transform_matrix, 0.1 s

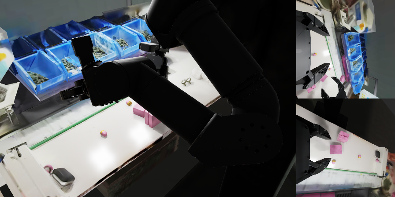R 252 79 66, -14 46 -88, 96 29 -1, 79. L 264 333 211, 78 -21 -59, -27 -96 0, 108. Camera -351 632 692, 57 -53 -62, -69 -73 -1
right matrix: -0.248 0.958 -0.143 0.252 0.839 0.286 0.462 0.079 0.484 -0.006 -0.875 0.066; gripper: 0.079
left matrix: 0.565 -0.269 0.780 0.264 -0.162 -0.963 -0.215 0.333 0.809 -0.005 -0.588 0.211; gripper: 0.108

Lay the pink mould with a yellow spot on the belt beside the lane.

right matrix: -0.253 0.958 -0.134 0.250 0.840 0.287 0.461 0.086 0.480 0.004 -0.877 0.054; gripper: 0.071
